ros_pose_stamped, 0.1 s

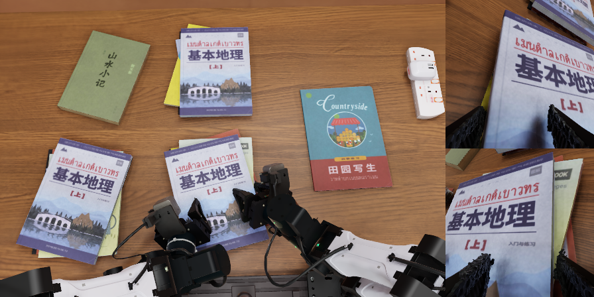R 215 -27 53, 63 54 -56, 33 -84 -43, 53. L 179 114 52, 84 -3 -55, 24 -88 41, 52. Camera 32 35 897, 32 -1 -95, -3 -100 0
right_pose: {position: {x: 0.2154, y: -0.0273, z: 0.0529}, orientation: {x: -0.882, y: -0.071, z: -0.377, w: 0.275}}
right_gripper: {position: 0.0526}
left_pose: {position: {x: 0.1788, y: 0.1144, z: 0.0524}, orientation: {x: 0.854, y: 0.208, z: 0.458, w: 0.129}}
left_gripper: {position: 0.0524}

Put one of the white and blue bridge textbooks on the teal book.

right_pose: {position: {x: 0.2068, y: -0.0038, z: 0.0890}, orientation: {x: -0.869, y: -0.091, z: -0.363, w: 0.324}}
right_gripper: {position: 0.0519}
left_pose: {position: {x: 0.1833, y: 0.0839, z: 0.0990}, orientation: {x: 0.840, y: 0.234, z: 0.448, w: 0.197}}
left_gripper: {position: 0.0516}
